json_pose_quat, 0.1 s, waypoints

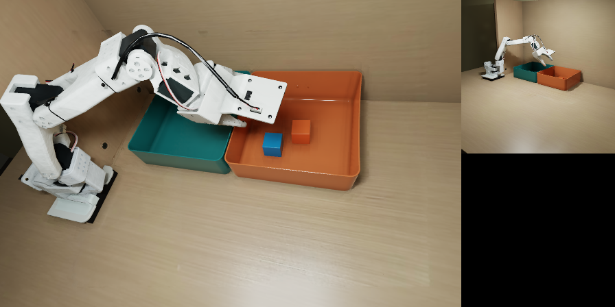R 292 126 118, 48 16 -86, -23 -92 -30, 50. Camera 403 -98 396, -33 46 -82, 94 25 -24
{"arm": {"position": [0.292, 0.126, 0.118], "rotation": [0.123, -0.953, 0.152, -0.234], "gripper": 0.050}}

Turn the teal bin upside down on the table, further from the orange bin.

{"arm": {"position": [0.279, 0.118, 0.124], "rotation": [0.143, -0.933, 0.250, -0.215]}}
